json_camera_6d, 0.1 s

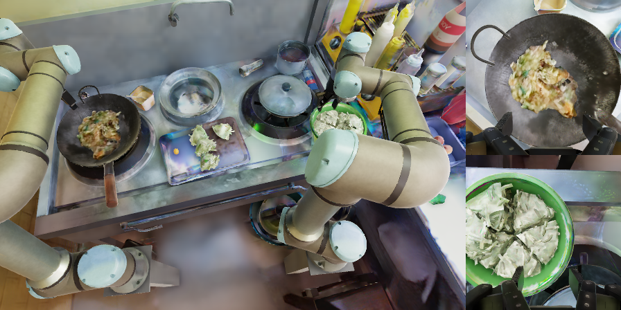R 379 -194 1047, 2 46 89, -97 22 -10, 59. L -622 -195 974, 2 46 89, 83 49 -28, 87. Camera 1051, -2 -47 -88
{"right": {"position": [0.379, -0.194, 1.047], "rotation": [0.241, 0.859, -0.451, -0.970, 0.221, -0.098], "gripper": 0.059}, "left": {"position": [-0.622, -0.195, 0.974], "rotation": [0.561, -0.739, 0.372, 0.827, 0.488, -0.278], "gripper": 0.087}}

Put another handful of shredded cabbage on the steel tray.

{"right": {"position": [0.458, -0.198, 1.044], "rotation": [0.216, 0.864, -0.454, -0.976, 0.199, -0.086], "gripper": 0.059}, "left": {"position": [-0.622, -0.195, 0.974], "rotation": [0.561, -0.739, 0.373, 0.827, 0.488, -0.278], "gripper": 0.087}}
